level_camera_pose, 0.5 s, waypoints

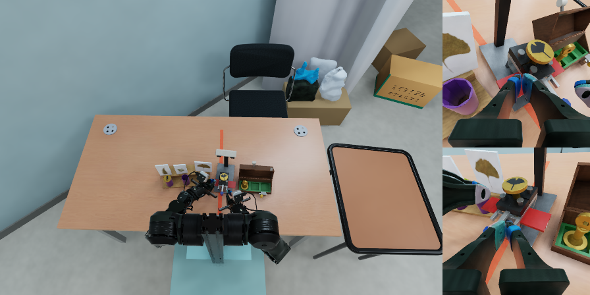R 18 1213 443, -42 27 87, 91 16 39, 0. L -51 1211 499, 64 44 63, 76 -21 -62, 0. Camera 1311, -1 87 50, 100 1 0
R505803361458527587591516539000 L487803375564544563576479438000

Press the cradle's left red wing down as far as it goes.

R509796370462543582592524530000 L484814376563545563576478439000
